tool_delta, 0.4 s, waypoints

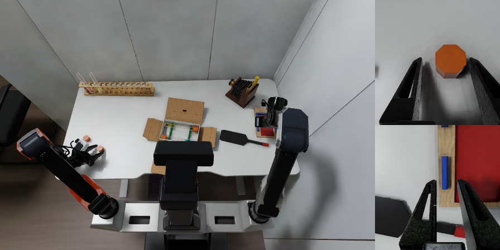R 364 916 503, 3 90 42, 100 0 -7, 19. L -457 971 390, 53 52 67, 78 1 -62, 47. Camera 986, -1 88 48, 100 1 0

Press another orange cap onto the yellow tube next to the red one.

R500500500500500500501 L500501505500500500501
